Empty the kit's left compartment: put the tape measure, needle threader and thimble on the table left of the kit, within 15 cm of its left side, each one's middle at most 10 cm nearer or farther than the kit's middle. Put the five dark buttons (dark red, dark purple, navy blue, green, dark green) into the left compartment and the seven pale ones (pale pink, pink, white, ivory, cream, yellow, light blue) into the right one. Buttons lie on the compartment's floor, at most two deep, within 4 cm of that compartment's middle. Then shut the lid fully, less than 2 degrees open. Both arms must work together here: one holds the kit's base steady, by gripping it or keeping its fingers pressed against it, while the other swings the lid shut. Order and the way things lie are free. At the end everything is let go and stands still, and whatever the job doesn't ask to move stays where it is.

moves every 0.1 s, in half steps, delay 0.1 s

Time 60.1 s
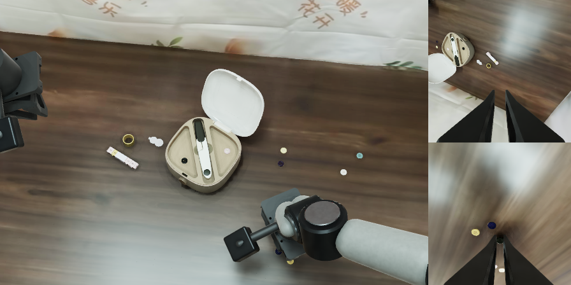C565 R533778336500600501460499592009e588681288 L439725368529596498405528484014e427650300

R452446543504502504500
R417442565509500505500
R394446576509498505500
R385462585511500505500
R379472590511500505500
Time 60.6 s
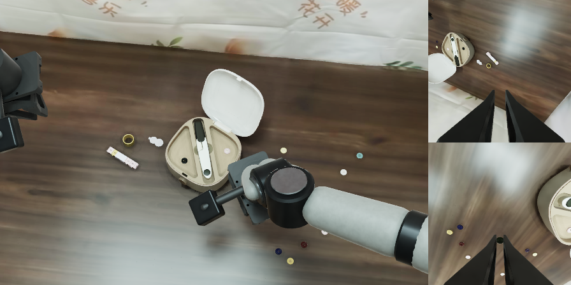C565 R514766353497600508461491592009e577681295 L439725368529596498405528484014e427650300

R380490584509500505500
R381502573509498505500
R399508555507498505500
R414506546505498506500
R447502530
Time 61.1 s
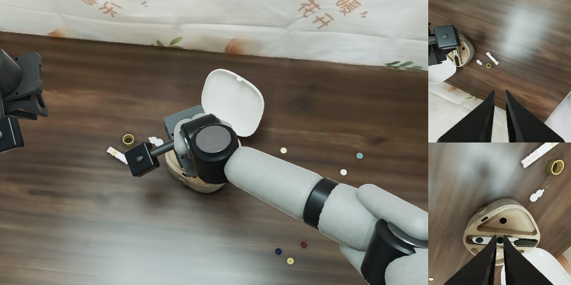C565 R491766372494599516462483591009e555685303 L439725368529596498405528484014e427650300

R473500511
R490498501
hold
hold
hold
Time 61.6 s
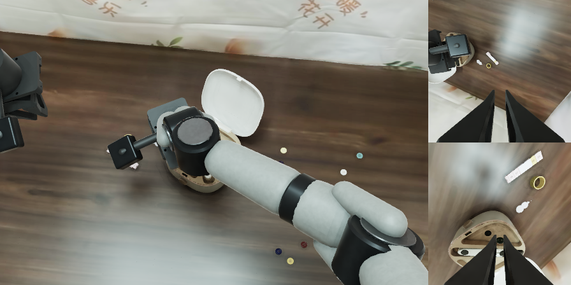C565 R487766373493598516461483591009e548686304 L439725368529596498405528484014e427650300

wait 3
R502504504
R501510506502500500500
R498516504
R494520499
R492516499
R494514499
